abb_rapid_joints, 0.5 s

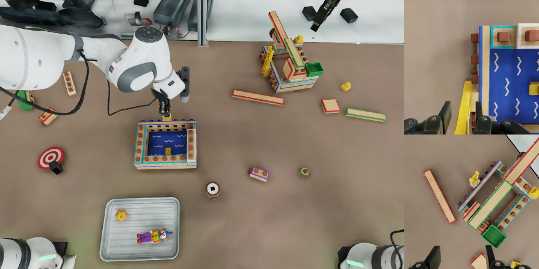R joints 12 26 -1 -73 3 103 -42, 697 -367 361, 7 5 -100, 80 -59 3, 57. L joints -16 32 -25 -105 17 133 40, 516 134 112, -1 -1 -100, -100 -3 1, 32. Camera 11 -1 904, 45 0 -89, 2 -100 1
T_ROB_R: MoveAbsJ [11.9,26.4,-0.7,-72.6,3.3,103.0,-41.9], vmax, fine, tool0;
T_ROB_R: g_MoveTo 57.0;
T_ROB_L: MoveAbsJ [-15.9,32.4,-24.6,-104.5,17.3,132.8,40.1], vmax, fine, tool0;
T_ROB_L: g_MoveTo 32.2;

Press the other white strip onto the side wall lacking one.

T_ROB_R: MoveAbsJ [-6.3,36.2,-1.5,-57.5,1.9,93.2,-45.3], vmax, fine, tool0;
T_ROB_R: g_MoveTo 57.6;
T_ROB_L: g_MoveTo 32.3;
